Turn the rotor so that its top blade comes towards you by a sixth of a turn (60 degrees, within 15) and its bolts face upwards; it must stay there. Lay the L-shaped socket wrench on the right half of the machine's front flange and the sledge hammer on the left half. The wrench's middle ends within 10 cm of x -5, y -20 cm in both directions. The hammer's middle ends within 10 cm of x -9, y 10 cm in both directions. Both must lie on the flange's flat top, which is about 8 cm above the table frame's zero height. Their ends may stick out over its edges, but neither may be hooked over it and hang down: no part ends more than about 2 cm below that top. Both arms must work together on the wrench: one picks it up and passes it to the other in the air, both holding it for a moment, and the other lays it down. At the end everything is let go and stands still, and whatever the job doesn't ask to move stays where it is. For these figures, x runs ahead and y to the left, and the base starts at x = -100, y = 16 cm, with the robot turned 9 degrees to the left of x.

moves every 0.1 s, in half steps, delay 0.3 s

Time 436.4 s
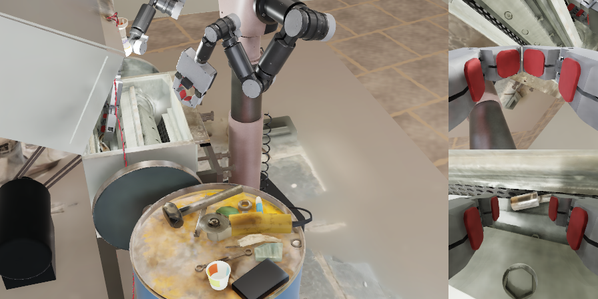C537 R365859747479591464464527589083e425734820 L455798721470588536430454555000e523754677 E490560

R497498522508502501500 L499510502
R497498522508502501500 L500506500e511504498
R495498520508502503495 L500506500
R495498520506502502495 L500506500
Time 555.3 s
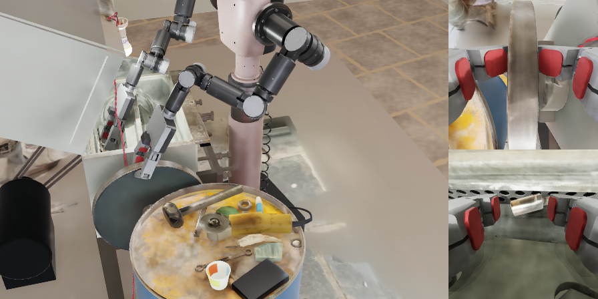C537 R366865741457587475470513594080e435768822 L418821637453588488475500597012e521753643 E490560

R498504499
R498506499
R499504497
R499504497
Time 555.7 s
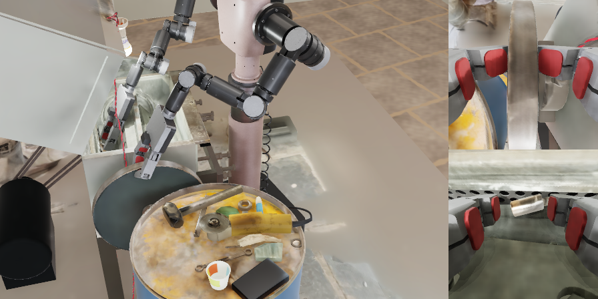C537 R366865741457587475469513594080e435768822 L418821637453588488475500597012e521753643 E490560

hold
hold
hold
hold
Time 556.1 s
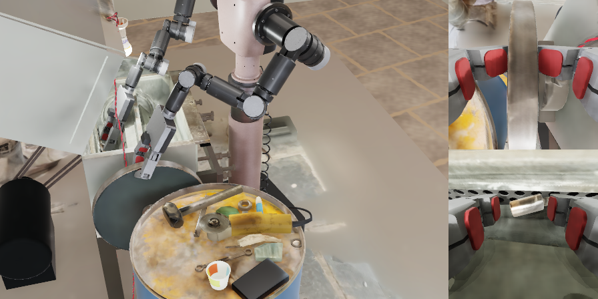C537 R365866740457587475469513594080e435768821 L418821637453588488475500597012e521753643 E490560

R498502499
R498504499
R498504499
R497504497
R499504497
hold
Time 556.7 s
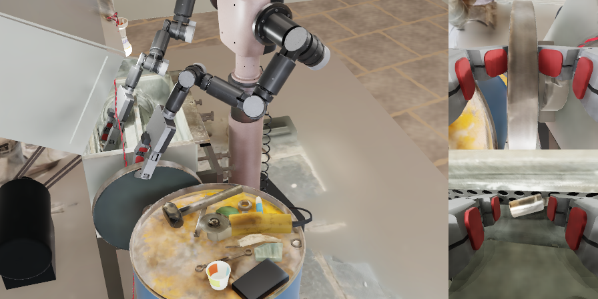C537 R365867741457587475469513594080e435767821 L418821637453588488475500597012e521753643 E490560

hold
hold
hold
R500502500
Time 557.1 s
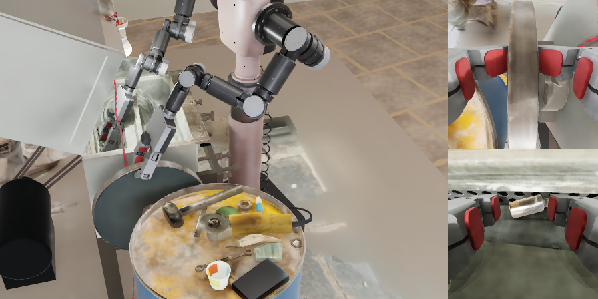C537 R365867740457587475469513594080e435767821 L418821637453588488475500597012e521753643 E490560

R499504502
R499504502
R501504503
R501504504
R499504502501500498500
Re495494496
hold
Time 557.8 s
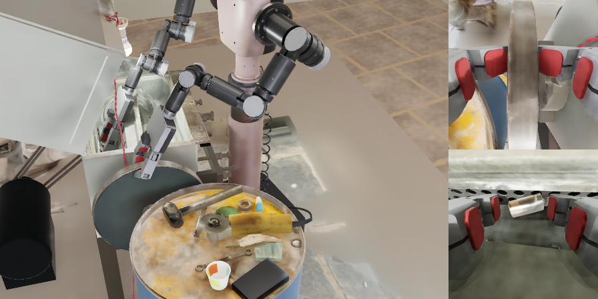C537 R365868741457587474469513594080e435767821 L418821637453588488475500597012e521753643 E490560

hold
hold
hold
R498502499
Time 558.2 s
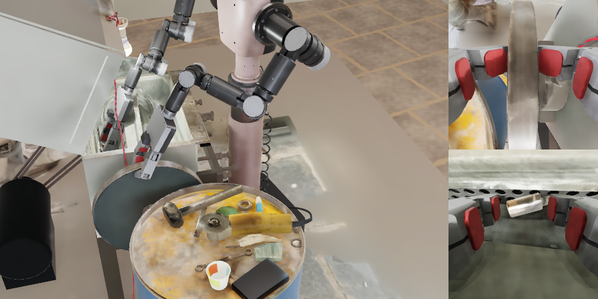C537 R365868741458587475469513594080e434767821 L418821637453588488475500597012e521753643 E490560

hold
R498504499
R499504497
hold
hold
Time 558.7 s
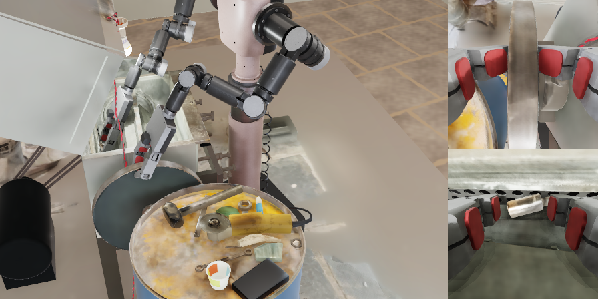C537 R365868741458587475469513594080e434767821 L418821637453588488475500597012e521753643 E490560

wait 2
R498502499
R498504499
hold
R499504497
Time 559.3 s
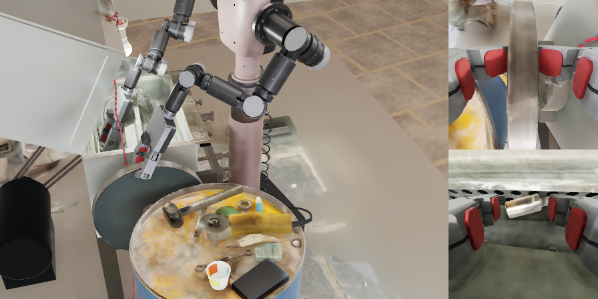C537 R364869741458587475469512594080e434766821 L418821637453588488475500597012e521753643 E490560

R499502497
hold
hold
hold
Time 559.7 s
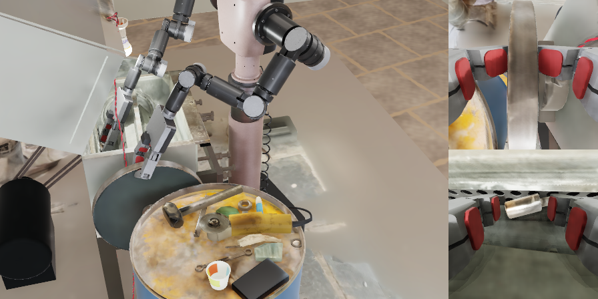C537 R364869741458587475470513594080e434766820 L418821637453588488475500597012e521753643 E490560

R500502500502500501500
R501502498504500501500
R501502498504502501500
R501502498504502501500
hold
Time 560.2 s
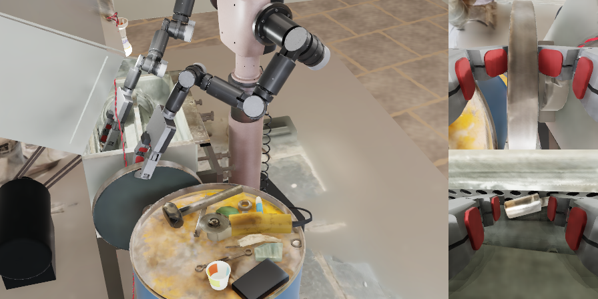C537 R364869741458587476470512595080e434765819 L418821637453588488475500597012e521753643 E490560

hold
hold
hold
hold
